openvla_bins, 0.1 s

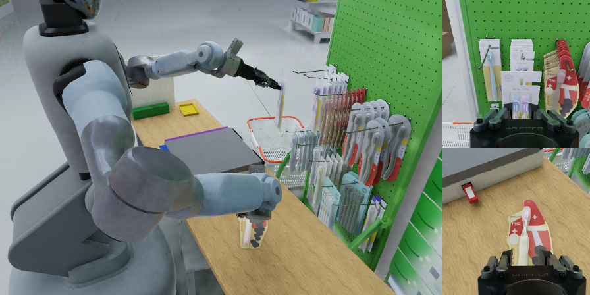R 92 215 1011, 3 38 92, 100 5 -5, 45. L 220 -231 1228, 89 30 35, 15 54 -83, 26. Camera 1229, 0 -84 -54

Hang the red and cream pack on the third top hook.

128 128 129 128 128 128 114 137 130 127 128 129 128 0
